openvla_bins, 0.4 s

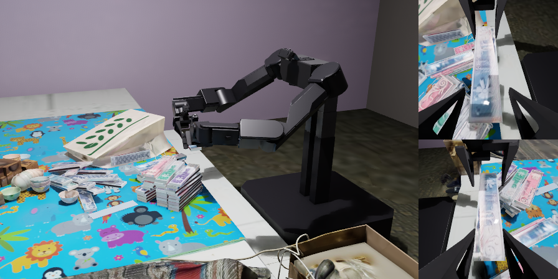R -103 -20 2011, 22 83 -51, -96 11 -24, 48. L -63 28 1888, -19 43 88, 97 -8 25, 80. Camera 853, 0 -94 -34

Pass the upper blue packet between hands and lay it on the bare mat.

128 128 128 128 128 128 90 127 132 129 128 128 128 205
